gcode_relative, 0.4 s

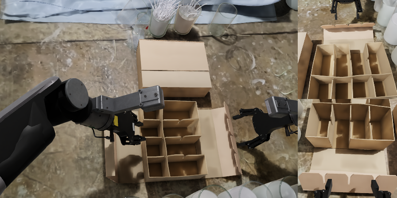R 394 -237 95, 4 65 -76, 100 -4 1, 70. L 410 50 113, -2 -66 -75, -100 4 -1, 32. Camera 163 192 859, 40 -21 -89, -14 -97 17

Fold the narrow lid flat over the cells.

T1 G91 G1 X-1.1 Y-15.2 Z-20.1 A1.8 B-0.3 C0.0 S70.4
T2 G91 G1 X-1.4 Y-19.3 Z-14.1 A-2.1 B0.3 C-0.1 S25.5
